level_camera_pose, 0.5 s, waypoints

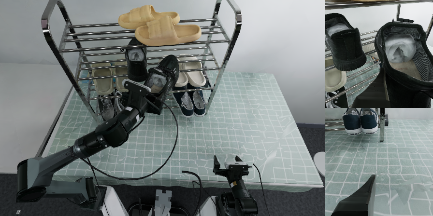R 318 788 269, 1 39 92, 100 0 -1, 95. L -25 481 403, 42 27 86, 89 2 -45, 72. Camera 907, 2 82 57, 100 -3 0
R579697317501539592600500499095 L494620351542527586589502455072

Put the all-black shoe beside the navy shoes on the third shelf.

L506620379506530595600501493033
